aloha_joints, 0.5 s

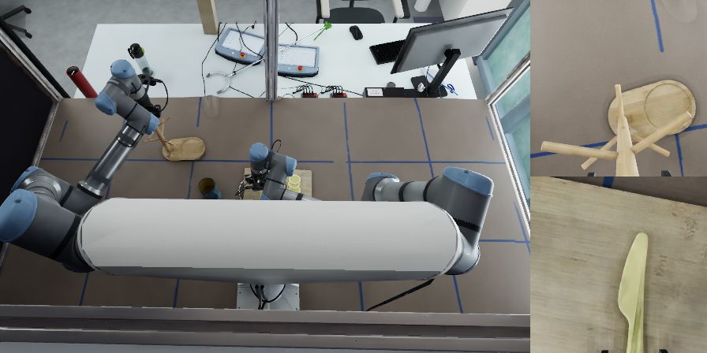R joints 28 -32 69 -86 110 -119, 457 44 41, -1 0 -100, -15 99 0, 45. L joints -77 -120 -92 -74 -134 -11, 658 523 297, 1 0 -100, -17 -99 -1, 60. Camera -189 -13 1516, 42 2 -91, 1 -100 -2
[-1.339, -2.092, -1.603, -1.291, -2.345, -0.186, 0.68, 0.491, -0.560, 1.205, -1.504, 1.914, -2.080, 0.52]

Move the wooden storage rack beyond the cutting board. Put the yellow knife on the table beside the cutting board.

[-1.330, -2.086, -1.593, -1.311, -2.342, -0.194, 0.69, 0.492, -0.557, 1.202, -1.502, 1.915, -2.081, 0.51]
